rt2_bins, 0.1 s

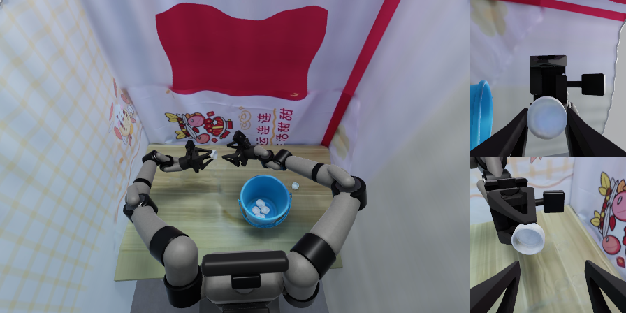R 503 29 283, 33 87 -36, 93 -36 -1, 60. L 498 96 272, 15 -96 23, 11 25 96, 35. Camera -106 23 1179, 54 -2 -84, -5 -100 -1

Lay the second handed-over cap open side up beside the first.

0 126 131 129 130 128 127 83 128 128 128 128 128 128 198
